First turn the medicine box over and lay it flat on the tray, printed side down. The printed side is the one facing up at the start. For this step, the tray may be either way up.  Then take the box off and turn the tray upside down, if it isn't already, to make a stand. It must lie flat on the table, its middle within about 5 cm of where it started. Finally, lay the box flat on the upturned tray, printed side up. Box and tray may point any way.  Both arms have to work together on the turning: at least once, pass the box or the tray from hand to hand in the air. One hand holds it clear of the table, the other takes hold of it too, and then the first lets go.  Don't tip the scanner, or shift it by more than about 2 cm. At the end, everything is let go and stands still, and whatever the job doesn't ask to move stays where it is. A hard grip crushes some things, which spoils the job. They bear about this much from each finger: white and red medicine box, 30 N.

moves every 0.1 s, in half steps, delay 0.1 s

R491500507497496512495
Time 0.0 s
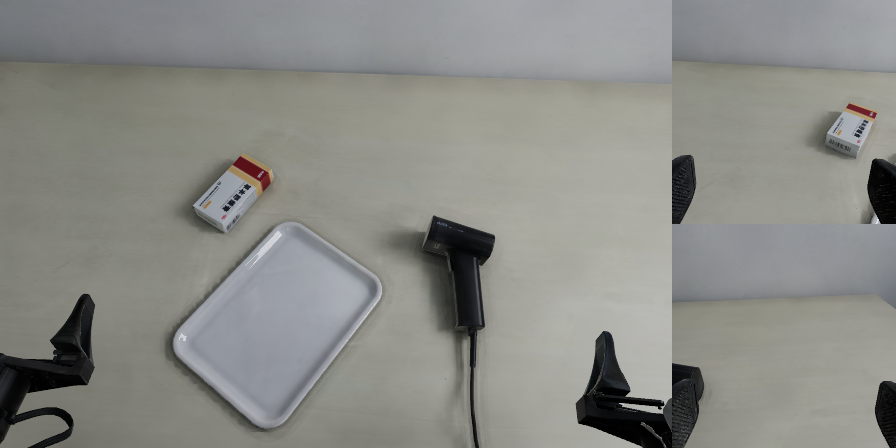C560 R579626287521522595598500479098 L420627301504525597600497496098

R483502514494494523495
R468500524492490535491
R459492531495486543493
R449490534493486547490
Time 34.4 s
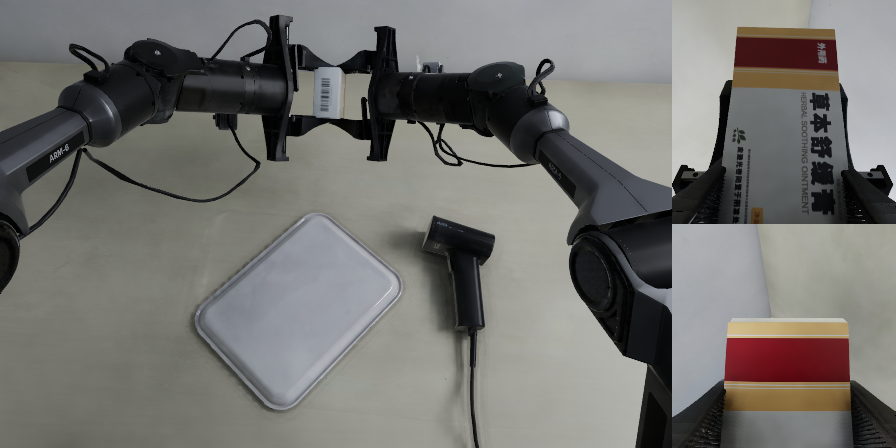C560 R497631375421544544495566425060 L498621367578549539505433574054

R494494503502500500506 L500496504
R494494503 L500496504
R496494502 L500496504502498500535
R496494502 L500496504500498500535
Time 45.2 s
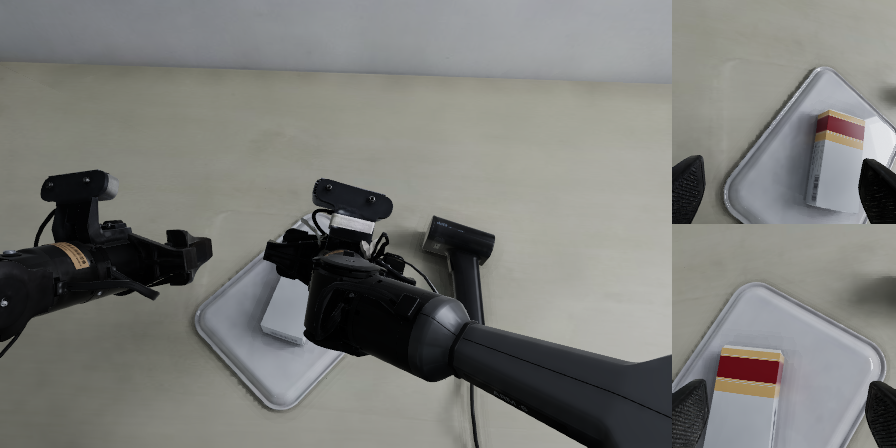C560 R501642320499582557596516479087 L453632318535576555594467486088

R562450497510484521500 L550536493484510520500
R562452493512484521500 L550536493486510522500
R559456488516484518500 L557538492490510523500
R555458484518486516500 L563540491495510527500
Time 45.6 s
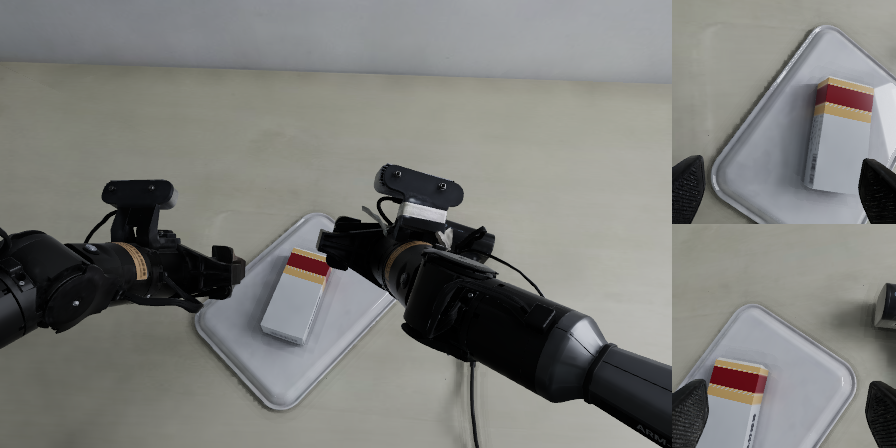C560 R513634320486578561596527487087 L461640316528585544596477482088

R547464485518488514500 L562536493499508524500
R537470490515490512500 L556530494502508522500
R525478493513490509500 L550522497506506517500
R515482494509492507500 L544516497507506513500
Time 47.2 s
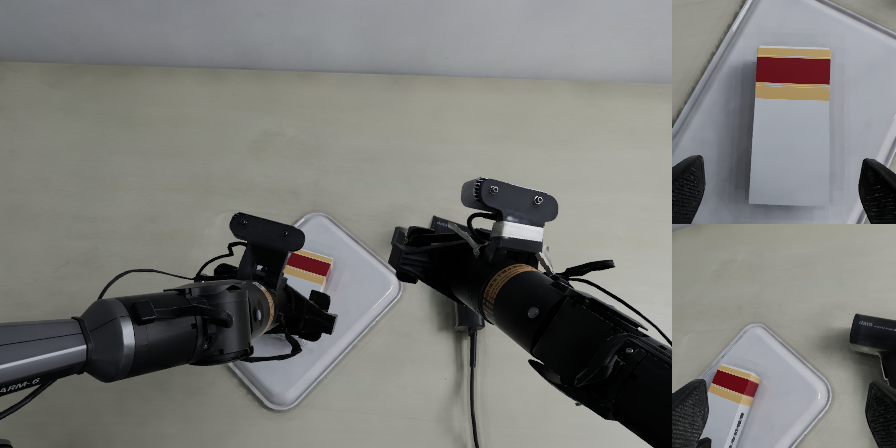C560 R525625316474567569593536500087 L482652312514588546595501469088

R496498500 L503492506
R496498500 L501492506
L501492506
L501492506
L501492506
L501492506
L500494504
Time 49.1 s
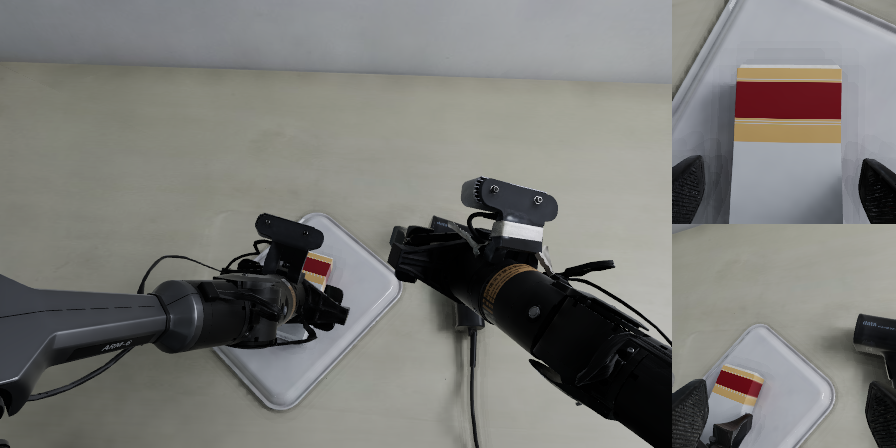C560 R525625316473567569593538500087 L485665320513588546595503468088

L507518513
L507514511
L507514511
L507514511
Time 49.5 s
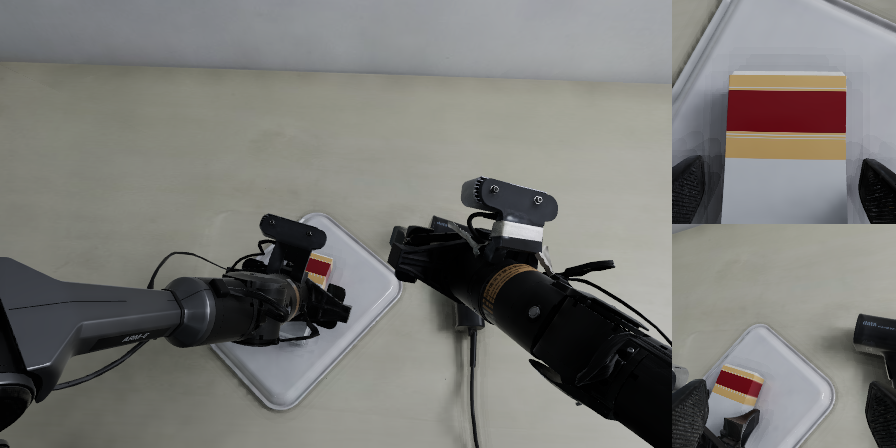C560 R525625316473567569593538500087 L486668321513588546595503468088

L505514510
L505508508
L502504504
L502502504
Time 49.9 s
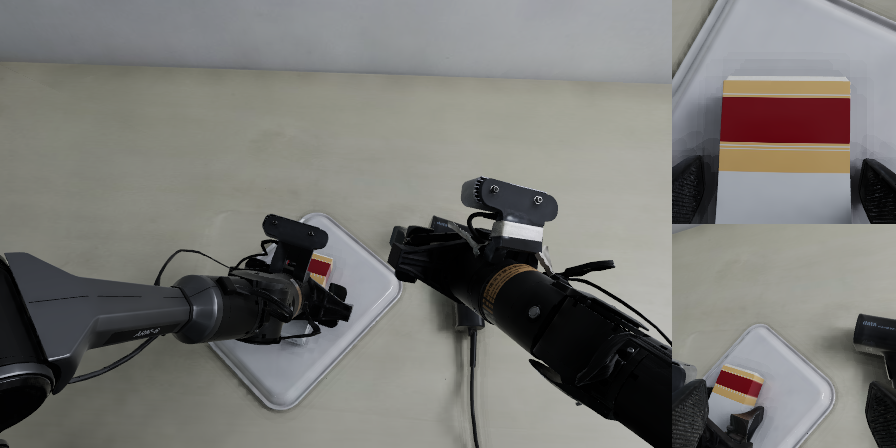C560 R525625316473567569593538500087 L487670322513588546595503468088

hold
hold
L502500502500502498495
L502500502500502498495
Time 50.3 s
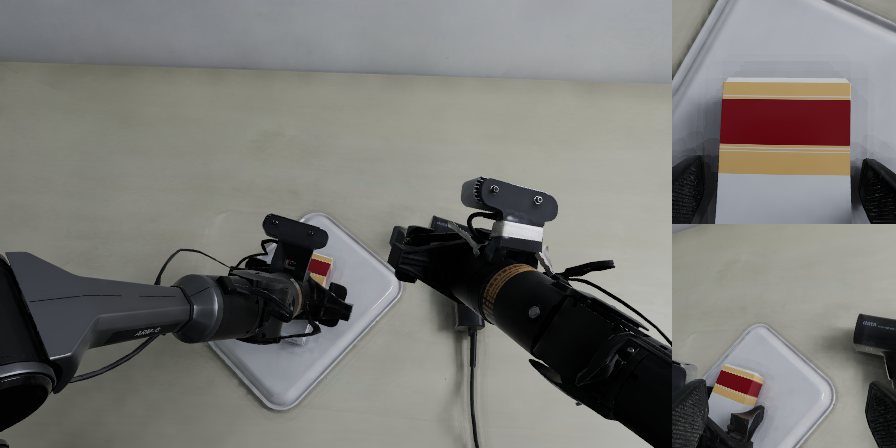C560 R525625316473567569593538500087 L487670323513588546595503468087

L502500502500500498492
L500500500500500498492
L500500500500500498492
L500502500500500498492
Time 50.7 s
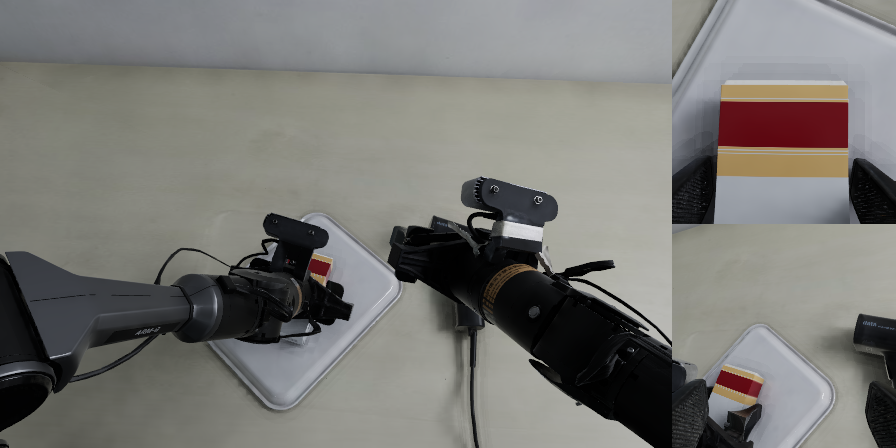C560 R525625316473567569593538500087 L487670323514587547594503467076

L500502500498500498492
L498502498498500500492
L498502498498500500492
L498502498500500500492
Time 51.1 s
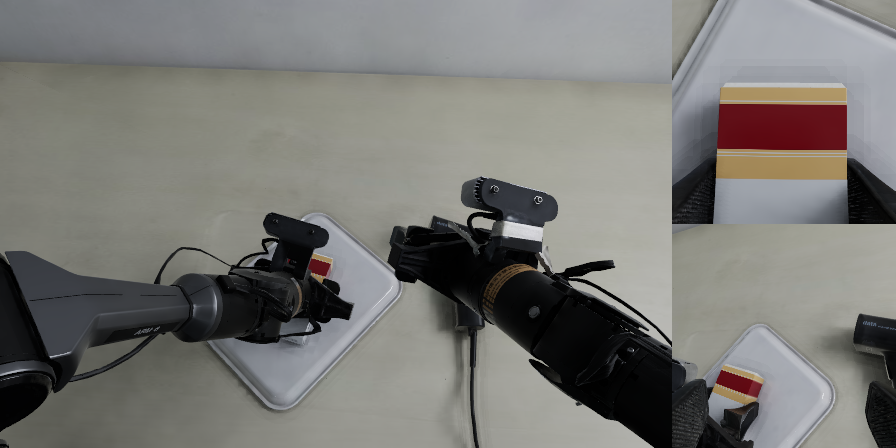C560 R525625316473567569593538500087 L487670323514587547594502467065

L500502498500500500492
L498502498498500498492
L498502500498500500492
L498502498498500500495
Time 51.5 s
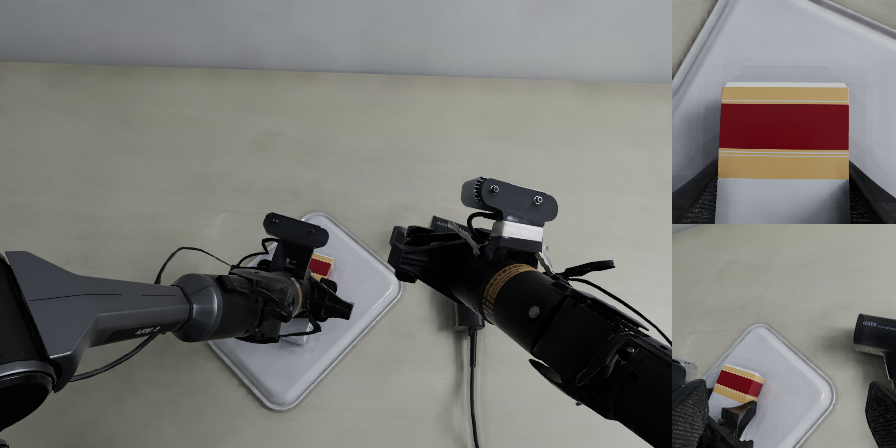C560 R525625316473567569593538500087 L487670323514587547594502467059

L498502498498500500495
L498472500498498498506
L498442500
L500440500
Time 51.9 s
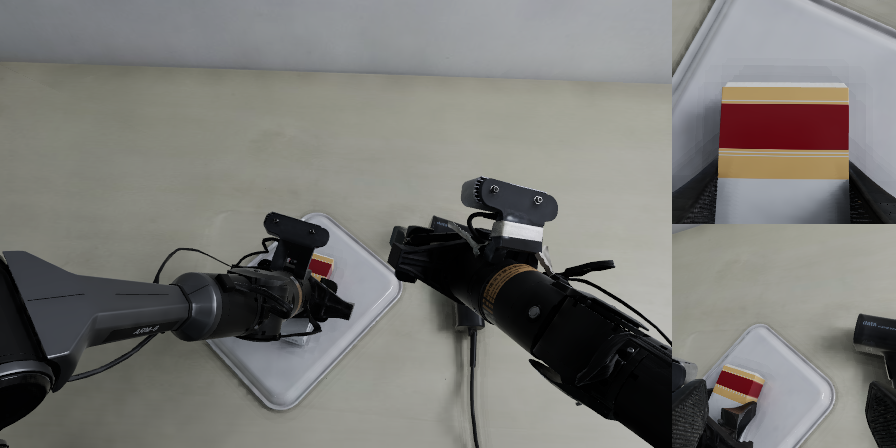C560 R525625316473567569593538500087 L487669323515588546594502467059

L497444508491484493500
L494452515485472490500
L492468519478464484500
L494484519476462482500
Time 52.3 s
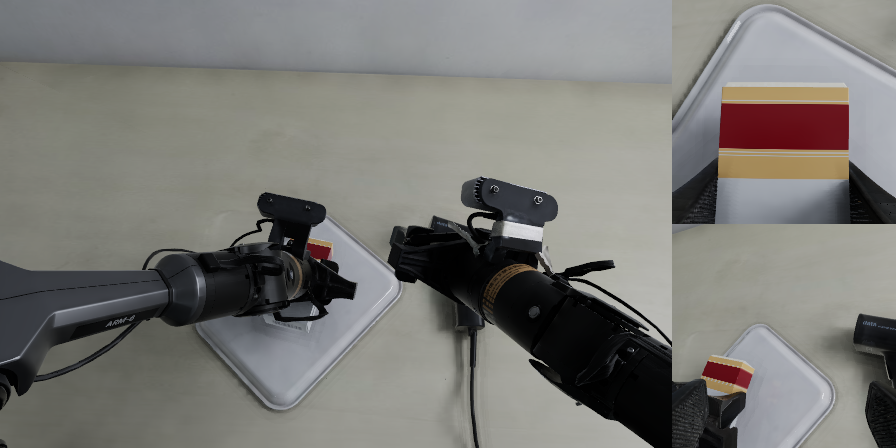C560 R525625316473567569593538500087 L487661325514589543597497476059

R503502510494508505500 L498494518474464479500
R506506517487516509500 L504500518474464479500
R507508527480524516500 L508502517473466477500
R505512532474528517500 L512500517473466477500
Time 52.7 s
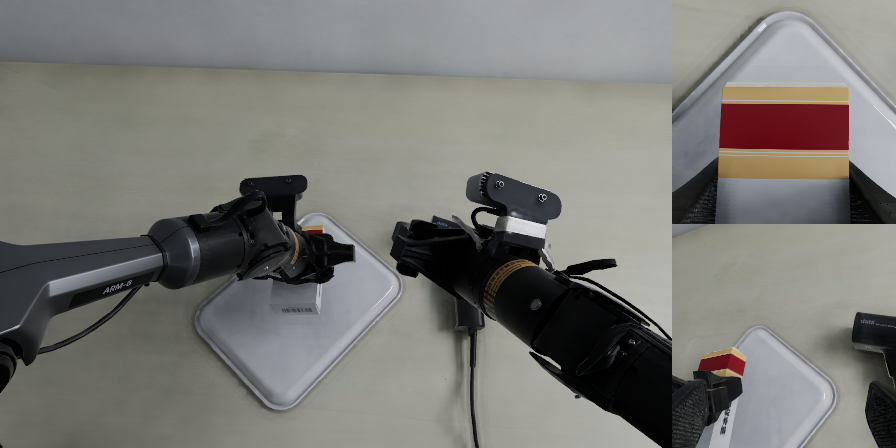C560 R526625317473568569591541494087 L487660328515593534599484498059

R503516532470528519500 L514496519475466475500
R501518530468528520500 L518494522475468473500
R495518529466526522500 L521490524475468471500
R491518529467524526500 L523486528476470468500
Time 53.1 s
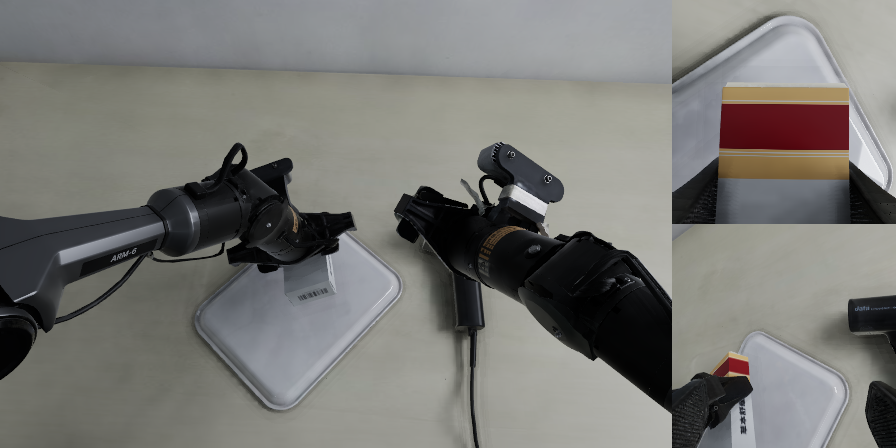C560 R526627322475575562582550472087 L489660332523594525594472521059

R485514530469522527500 L525482531478470468500
R481512530469520529500 L528478533478472466500
R475508531469518531500 L528474537480472464500
R473504531469516533500 L529468541480472462500
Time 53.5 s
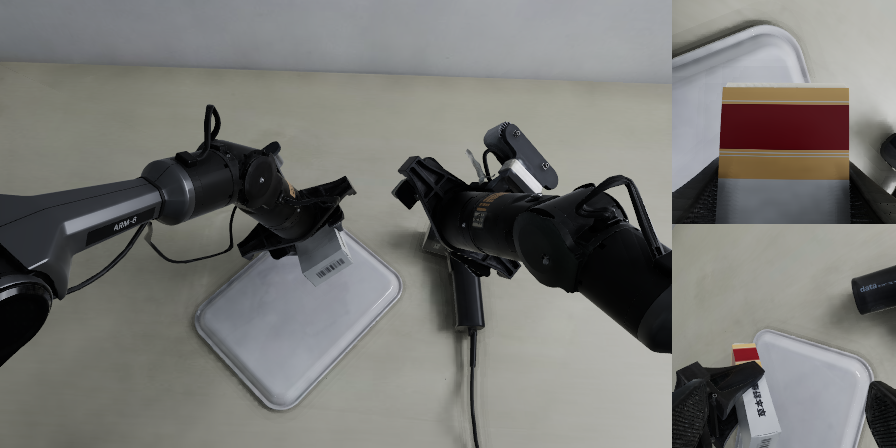C560 R524629328471580552568556453087 L493657337535592518582461540059

R467498534472514535500 L527464547484474462500
R466494536474512537500 L527458549484474460500
R464488540476512539500 L524454554488476459500
R464484544478510541500 L522450558488476459500
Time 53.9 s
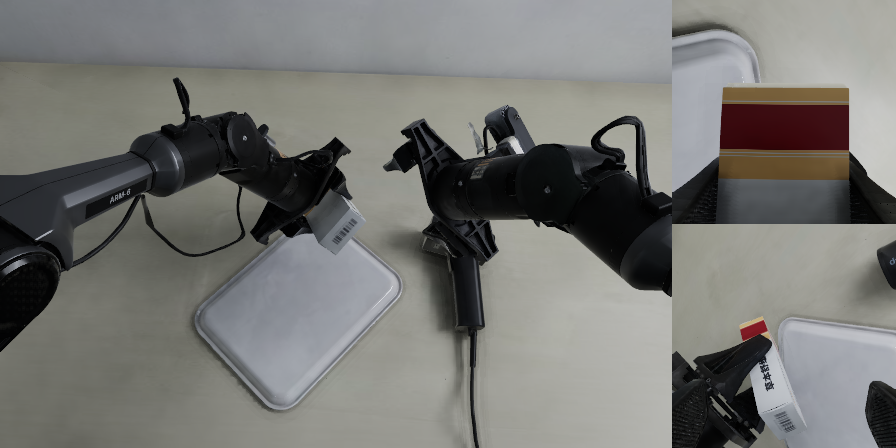C560 R520629334459580544550560438087 L497653345550585517565450557059

R465478548483508544500 L519444562491476457500
R465472552485508544500 L517440567491476457500
R470464554487506546500 L511434567493476456500
R472460555489506545500 L507432570495478456500
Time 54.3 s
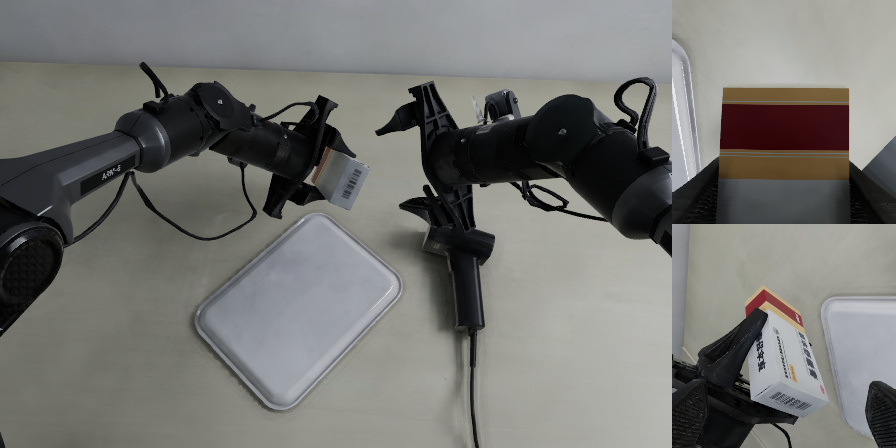C560 R516625343444572541529564429087 L500645356565573522543441568059

R480470538493502533500 L505448548499486468500
R482466540497502532500 L501446550501486468500
R483458548498502538500 L496438557500484464500
R487454552500502538500 L494438557502484466500
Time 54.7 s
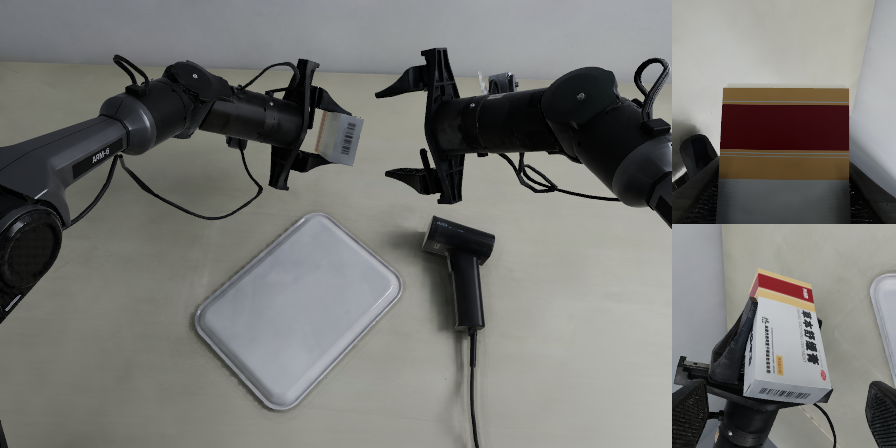C560 R514620351433561543512566426087 L500638365574561528524436573059

R491456545500502536500 L491442551503486470500
R491466531501498526500 L494454537504490477500
R492474523502498520500 L497464525502494482500
R491484511501496512500 L500474514503498488500
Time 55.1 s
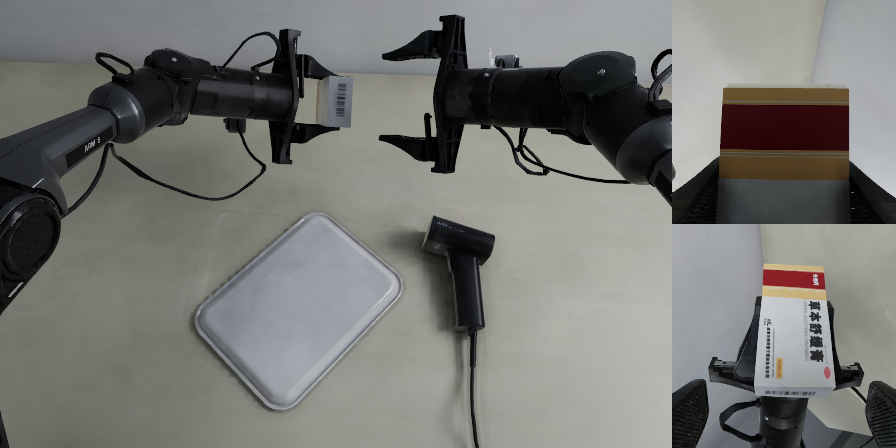C560 R513614359425548546497567426087 L499631373579549535508434574059

R492490503501494506500 L501482506501500492500
R492494499500494504500 L500486502
R492496497500494502500 L502486500
R492498497 L502486502
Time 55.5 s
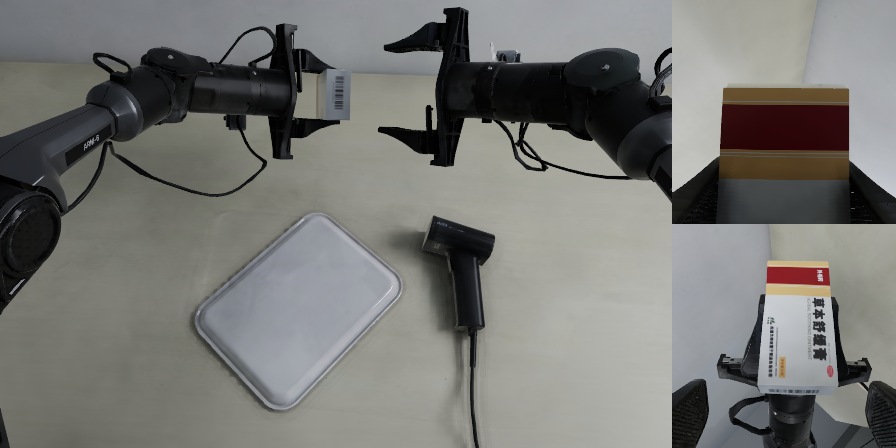C560 R513613360424546547495567426087 L499630374580548536506434575059

R492498497 L500486502
R492498497 L502486502
R492498497 L500488500
R492498497 L500488500
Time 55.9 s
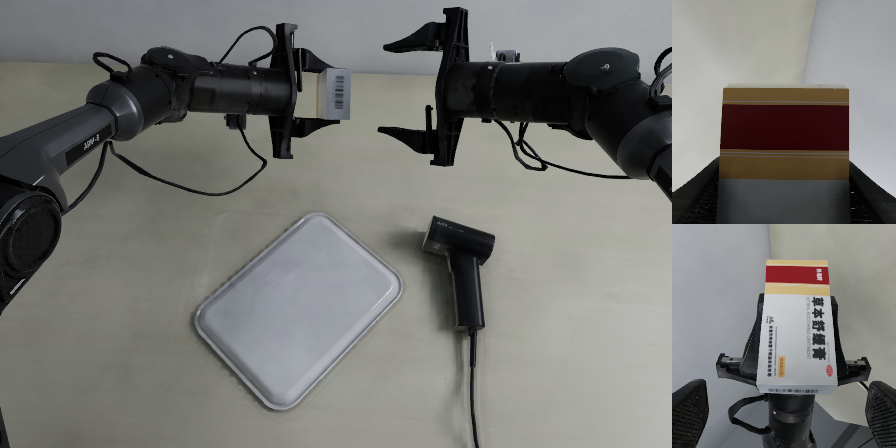C560 R513613360424545546495567426087 L499630374580547536506433574059

R494498499 L500488500
L500488500
L500488500
L500490500
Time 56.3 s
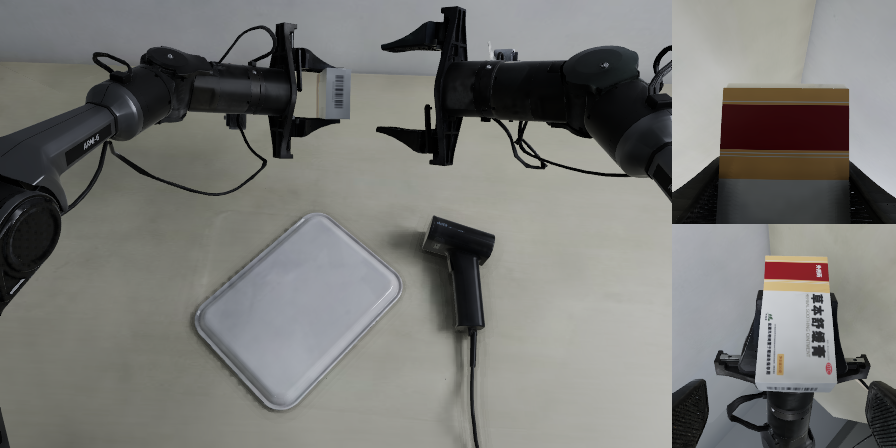C560 R513612360423545545496567426087 L499630375581547536505434575059

L502490500
L502492500
L500494500
L500494500
L502494500
L500494500
L500494500
L502494500
L500494500
L500494500
L502494500
R479514508500498502500 L502494500
R458526519498498504500 L500494500
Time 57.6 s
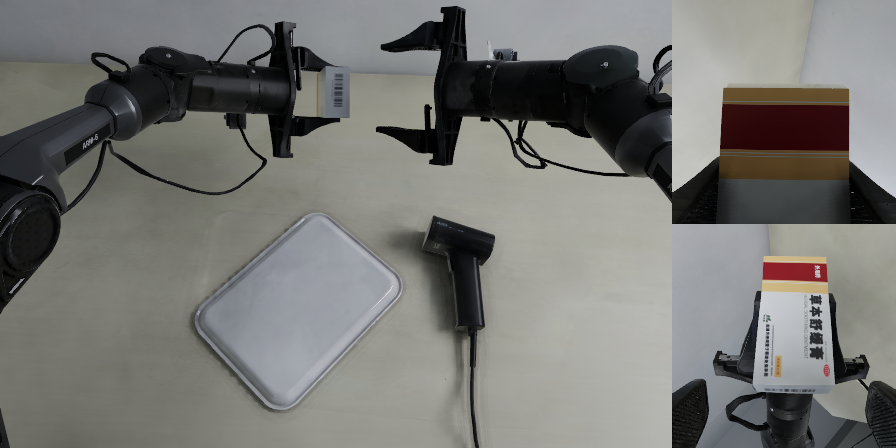C560 R512612360423545545496567426087 L499629375581546536505434575059

R439538529496496504500 L500494500
R431542534 L502494500
R451530527 L502494500
R462522524 L500494500
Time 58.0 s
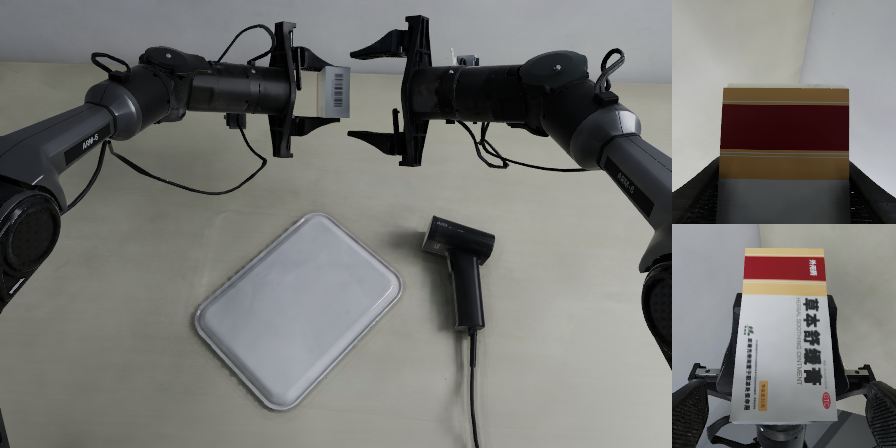C560 R503619363420544541498565424087 L499629375581546536505434575059

R468516524 L502494500
R474512523500504500495 L500494500
R478512518500504500495 L500494500
R487506511500504500492 L500494500
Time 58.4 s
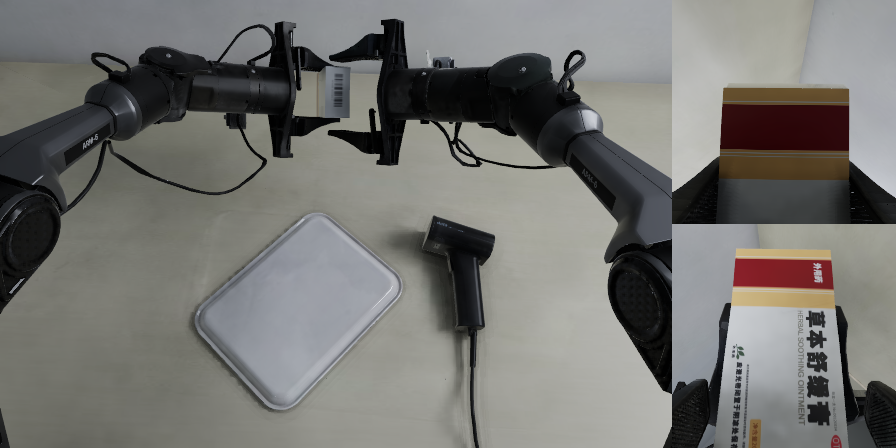C560 R497622366420544541498566425085 L499629375581546536505434575059

R495502509500504500492 L502494500
R499500506500504500492 L500494500
R501498506500504500492 L500494500
R501500506500504500492 L500494500
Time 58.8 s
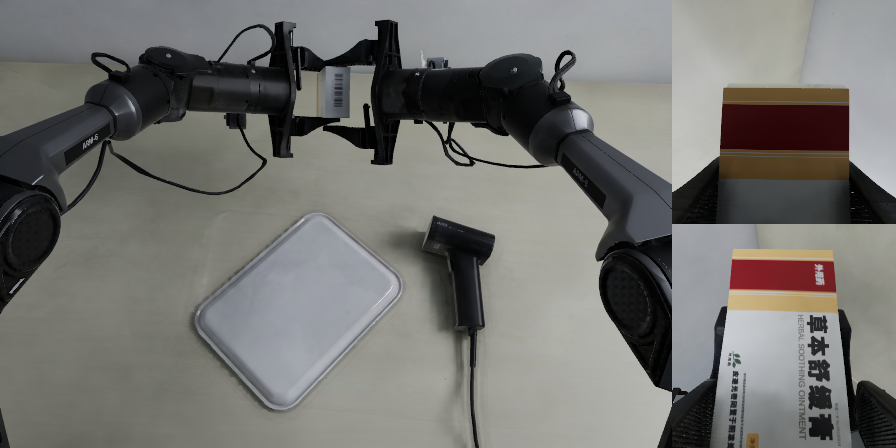C560 R496622367420544541498566425073 L499629375581546536505434575059

R500500504500504500492 L500494500
R500500504500504500492 L502494500
R500500504500504500492 L500494500
R500500504500504500492 L500494500
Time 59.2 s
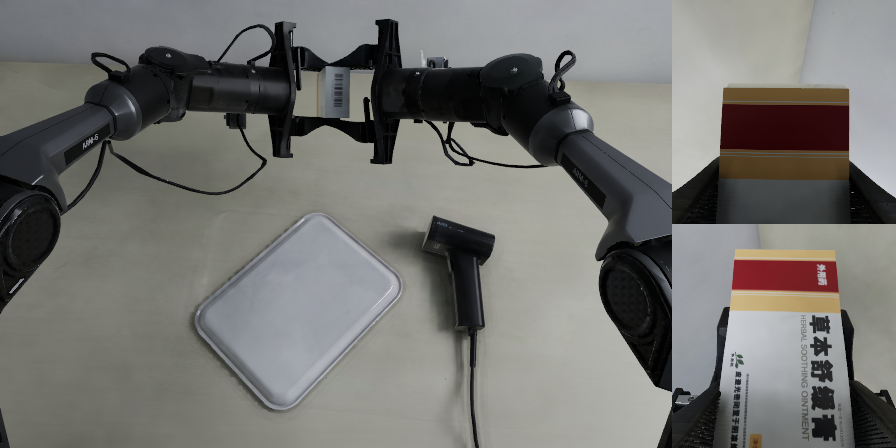C560 R496622367420544541497566425061 L499629374581546536505434575059

R500502502500502500492 L500494500
R500502502500502498492 L500494500
R500502502500502498492 L500496500
R502504502500504498492 L500496500
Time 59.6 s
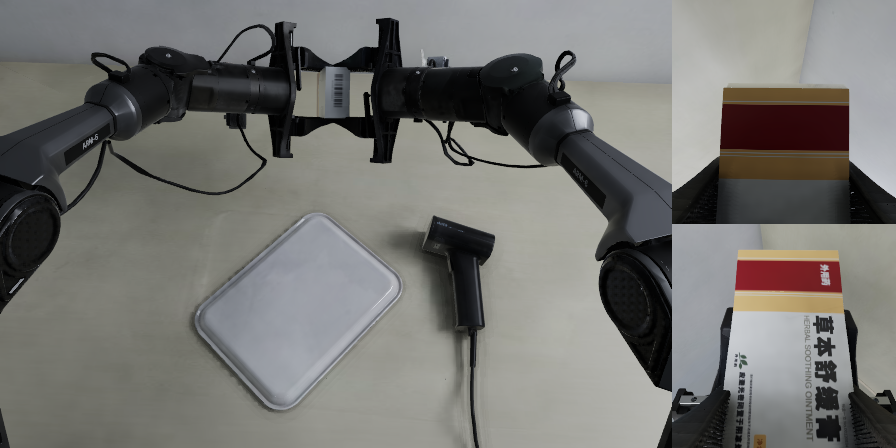C560 R496622367420543542497566425054 L499629374581546536505433574059

R502502504500504498495 L500496500
R502504502500502498495 L500496500
R500504502498502498506 L500496500
R500502502 L500496500
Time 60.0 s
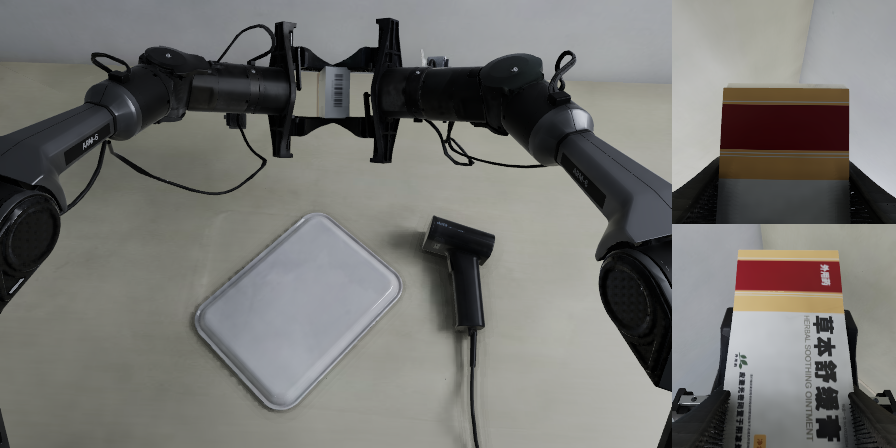C560 R496622367420543542497566425054 L499629374581546536505433574059

R502504504 L500496500502500500530
R502504502 L502496500502500500530
R502504502 L502500500500500500518
R502502502
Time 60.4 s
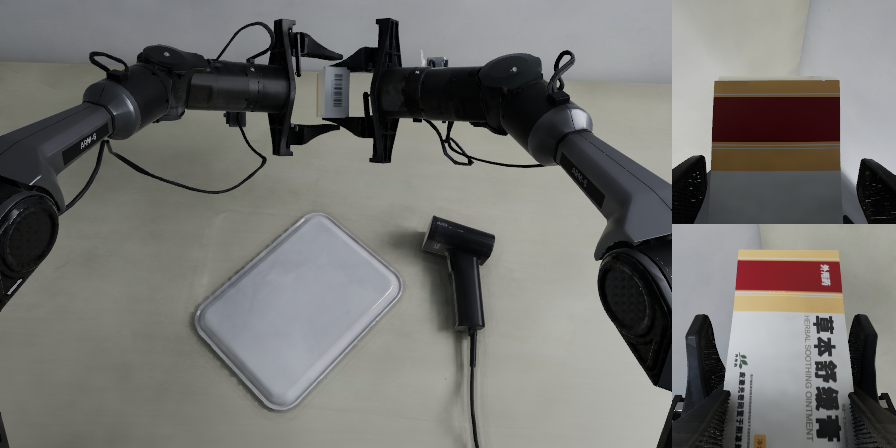C560 R496622368420543542496565424054 L499628375582545536505433574087

L500504500
R502502502 L500504500
L500504500
R508498499 L477492488
R513496493502502498500 L451478477
R513494491 L451482477
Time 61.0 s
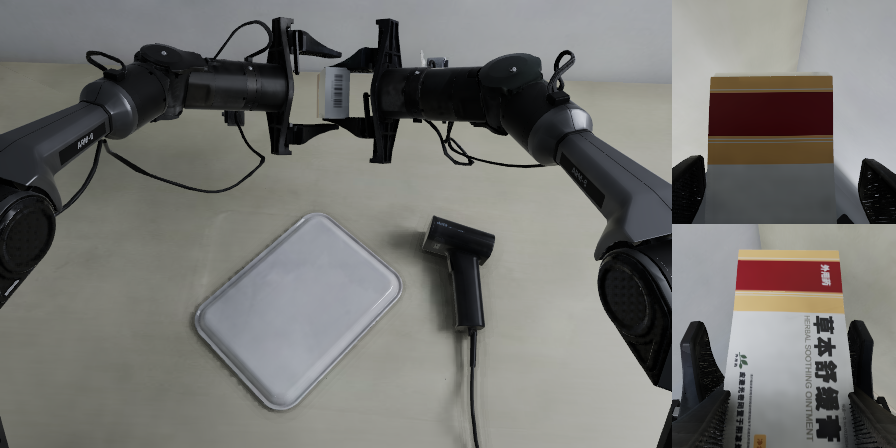C560 R496622367420544541496565424054 L497626374582545536504433574087

R506500483509498491500 L446484468503502508500
R498506478515494486500 L441488460507504513500
R491512475518492482500 L432484451508504515500
R478522468525488475500 L438492444515508525500
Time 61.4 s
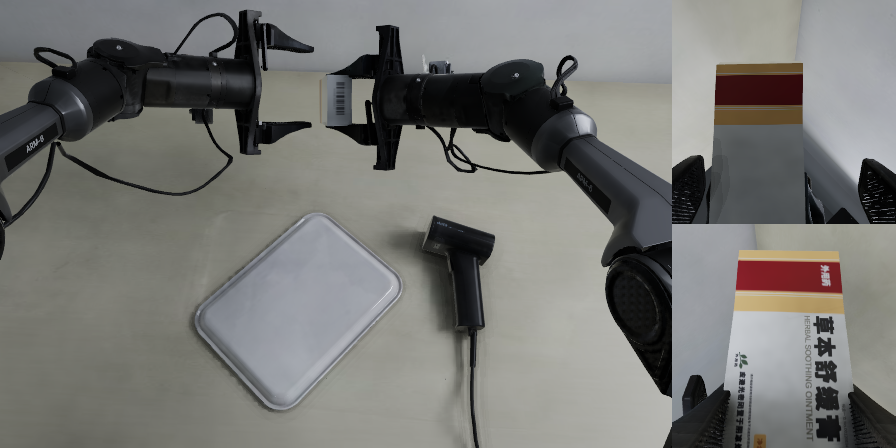C560 R497624365421546542500568426054 L488620369581545538505431572087

R468528461531484471500 L447504437520510532500
R465534455535482466500 L453512435524512540500
R467536453536480464500 L455518436527512541500
R473534455536480464500 L453520441529510543500
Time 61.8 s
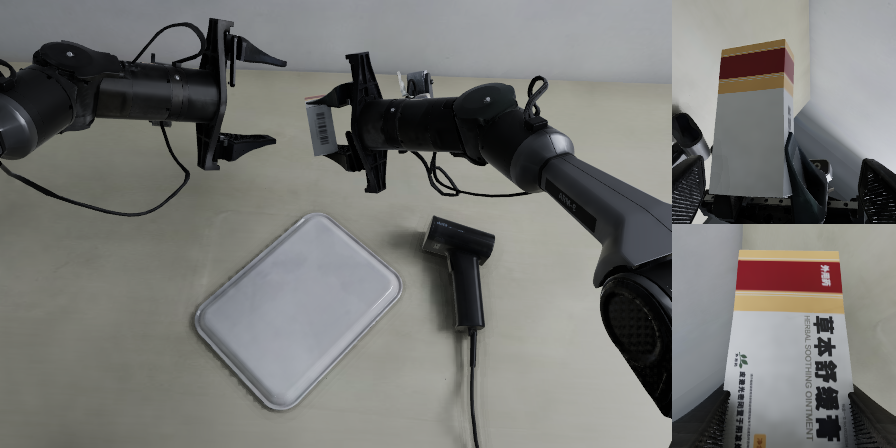C560 R491629359425552542518576438054 L479617359576553539520425563087

R477532454536478464500 L452522445531510543500
R481530456534478464500 L454522445531512543500
R483528456534478464500 L454522443529512541500
R485528453534478464500 L452522443529512541500
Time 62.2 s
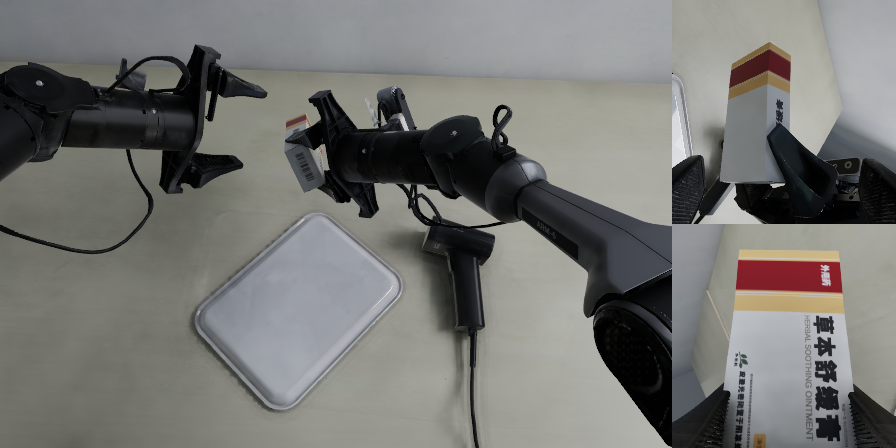C560 R487636351430558542540580456054 L472617350567561544540422548087

R489530453534476464500 L450522445529514541500
R493528452534476464500 L450524447531514543500
R495528454534476464500 L450524449531514543500
R497524454532476464500 L450524449531514541500
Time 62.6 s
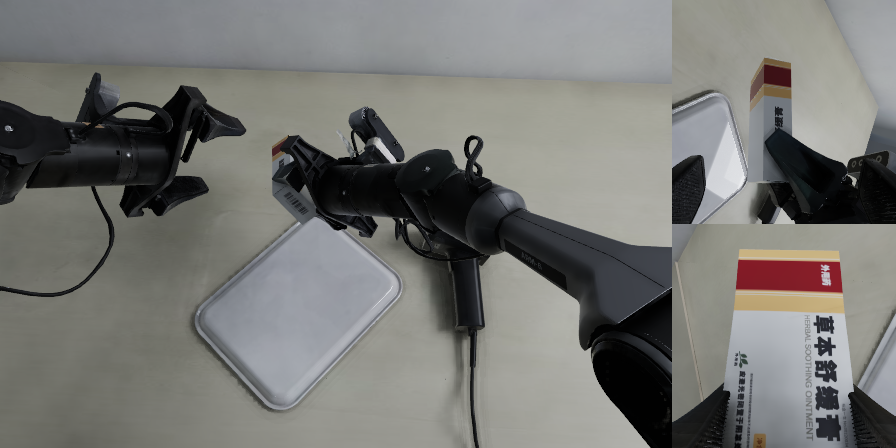C560 R484642343436564543560576476054 L464618340557566549559425531087

R499522456532476464500 L450524451529514541500
R501522456533476466500 L451524453529516541500
R505522455532474464500 L451524455531516541500
R507522457532472464500 L451526455531516541500
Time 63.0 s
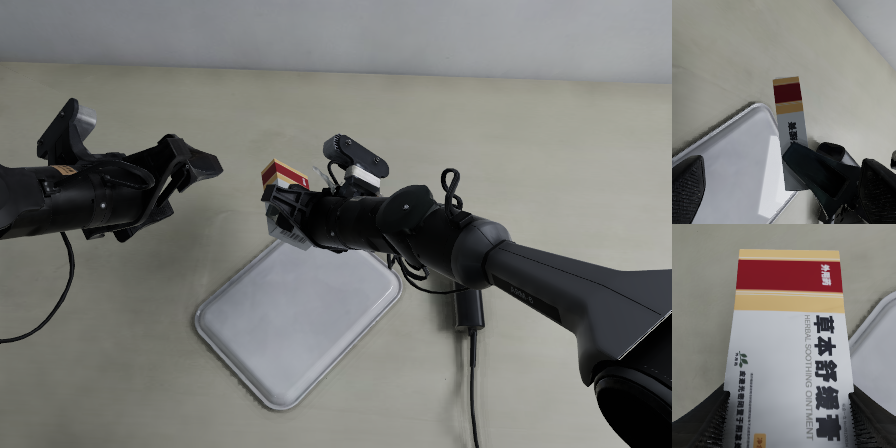C560 R483646335442568545575566498054 L457620331548568555575435514087

R509518457531474467500 L453526457531516541500
R512518459532472464500 L456524462528516539500
R514516458530472465500 L460522466526514537500
R516514460530474465500 L469520475521512530500
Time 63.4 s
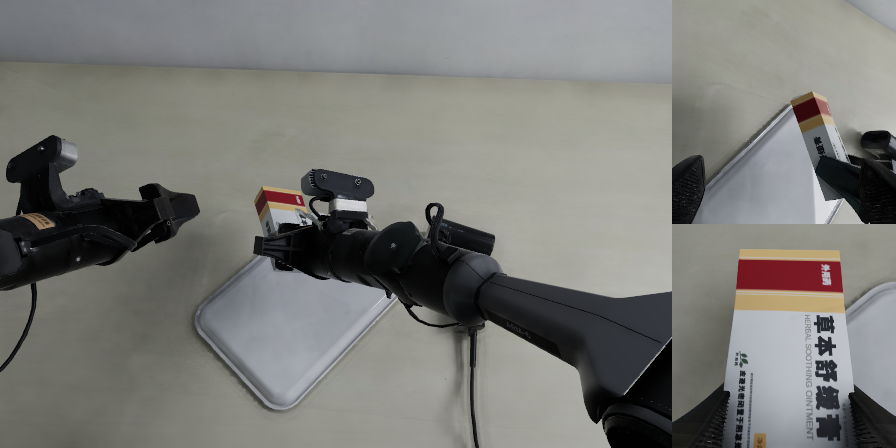C560 R484651328448571547585549520054 L450623323540567562587450498087

R516514460530472465500 L476518482516510522500
R518512462530472465500 L485514492510506515500
R518510466529472467500 L490510499507502509500
R516504478524480475500 L492508503505498506500
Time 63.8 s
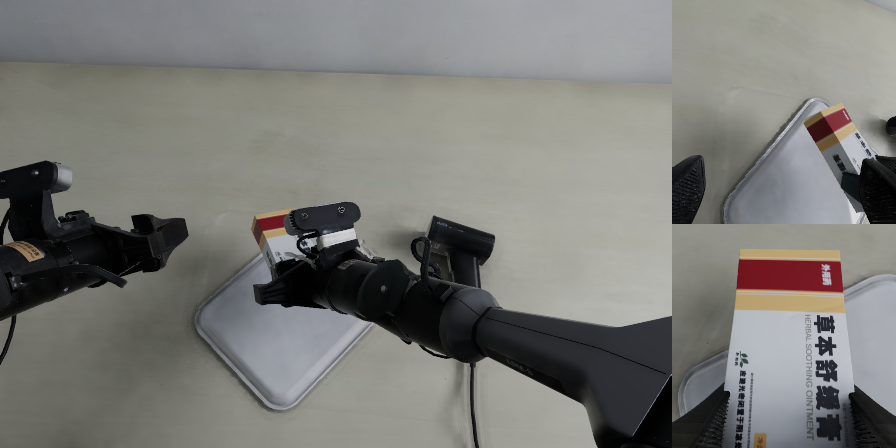C560 R485654321453573549587529539054 L447624320537566565591460489087

R516502482520484480500 L494508503
R516502484516488482500 L496508502
R516502484514488482500 L496508502
R514502484514488482500 L498508502
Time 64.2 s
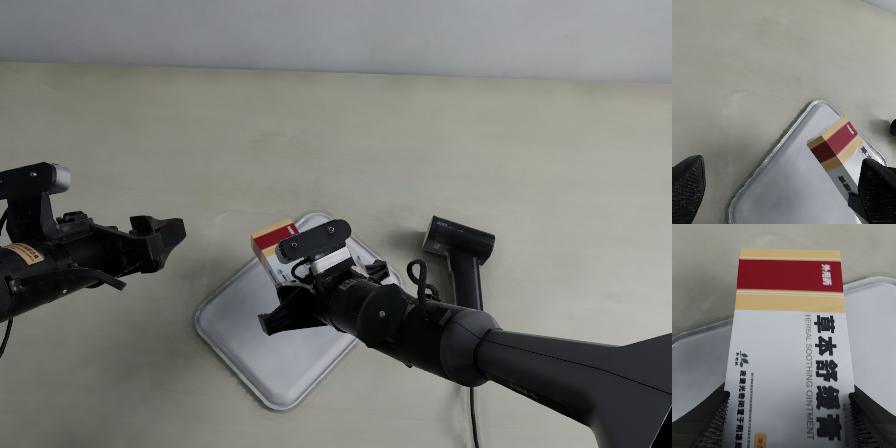C560 R487655317456574551585515551054 L446624320536566566592462489087

R513498491511492489500 L498508502
R513498491511494489500 L496508502
R513500491511492489500 L496508502
R513500489513490487500 L496508504
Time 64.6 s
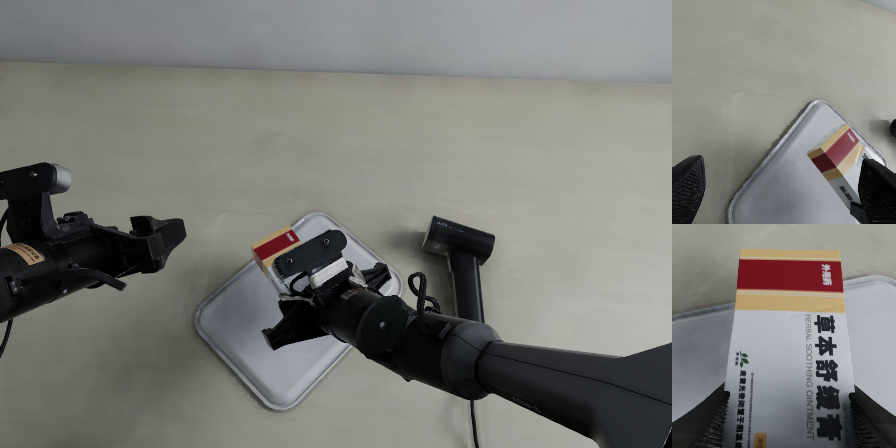C560 R488656315458574552583507556054 L446624320536566566592462489087

R511498493509494491500 L496508504
R510496497508496495500 L496508502
R508494501 L496508502
R508494501 L496508502
